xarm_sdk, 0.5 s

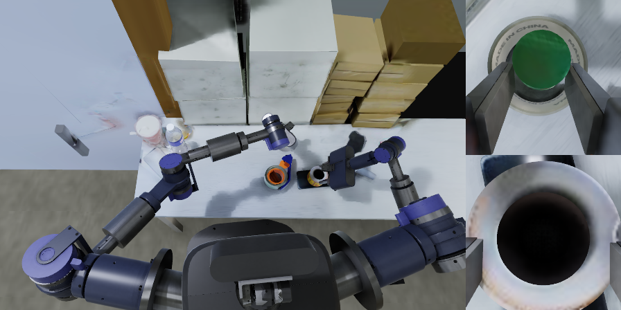R 336 -335 43, 11 43 -89, 98 -22 2, 60. L 507 -215 82, 23 -33 -91, -82 -57 0, 32. Camera -31 39 1206, 39 -2 -92, -9 -100 -2
right.set_servo_cartesian([335.7, -335.3, 43.1, 178.9, -26.6, 77.9])
right.set_gripper_position(563)
left.set_servo_cartesian([506.6, -215.0, 81.5, -180.0, -23.8, -54.9])
left.set_gripper_position(299)

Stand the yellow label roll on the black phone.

right.set_servo_cartesian([336.1, -335.2, 43.4, 178.9, -26.6, 77.9])
right.set_gripper_position(831)
left.set_servo_cartesian([506.7, -215.0, 81.4, -180.1, -23.8, -54.4])
left.set_gripper_position(544)
